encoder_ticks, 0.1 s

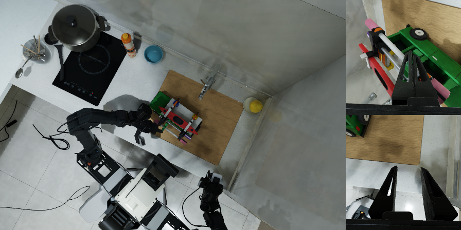R joints 50 59 -40 -1 -34 2, 297 -202 202, 67 25 -70, 34 -94 -1, 30. L joints -32 72 -47 1 -16 135, 293 129 170, 28 -70 -66, -15 65 -75, 0. Camera 237 8 1458, 12 10 -99, 65 -76 1
2616,2714,1598,2035,1665,2068,30,1683,2869,1511,2064,1864,3579,0

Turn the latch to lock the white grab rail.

2616,2714,1598,2035,1665,2068,31,1697,2852,1487,2109,1851,3568,0
